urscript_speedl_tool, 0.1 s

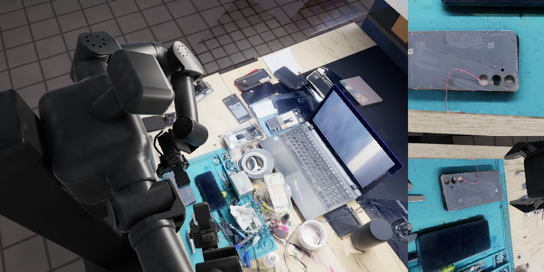R -9 1094 295, -16 75 64, 97 0 24, 33. L -116 1154 505, -1 100 0, -91 -1 -41, 84. Camera 1231, 0 87 50, 100 0 0

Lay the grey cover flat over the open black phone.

speedl(in_tool([0.000, 0.000, 0.000, 0.00, 0.00, 0.00]), a=5) # right
rq_move(175) # right
speedl(in_tool([-0.048, 0.013, -0.076, -0.02, 0.01, -0.01]), a=5) # left
rq_move(52) # left
